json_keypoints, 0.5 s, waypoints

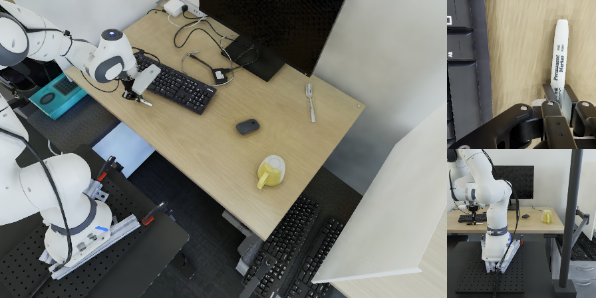R 469 275 14, 0 0 -100, -99 -17 0, 11. Camera 110 -492 1022, 35 29 -89, 63 -77 0
{"arm": {"points": [469.0, 275.0, 134.4, 484.0, 277.9, 14.4, 453.4, 272.8, 14.5]}}

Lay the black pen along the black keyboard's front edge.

{"arm": {"points": [472.4, 274.4, 133.5, 483.8, 276.7, 13.4, 459.8, 272.7, 13.5]}}
